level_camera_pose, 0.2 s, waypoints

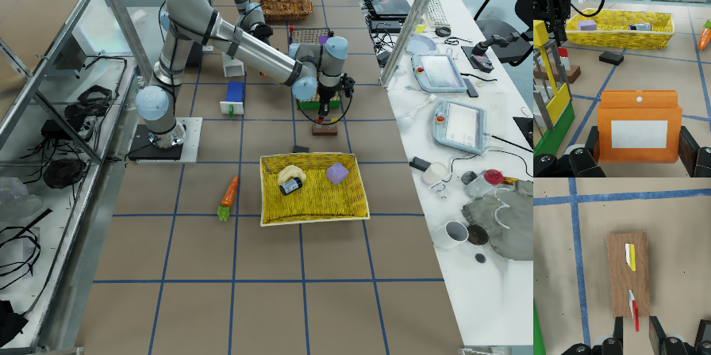R 233 871 810, 1 100 -5, -5 -5 -100, 26. L 8 846 1048, 22 42 -88, -97 0 -24, 66. Camera 979, 0 87 50, 100 0 0
R558718453501600495495495400026 L502712512522542412403500476066

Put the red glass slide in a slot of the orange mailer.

R558724453500600495494495400026 L502712512522542412403500475026
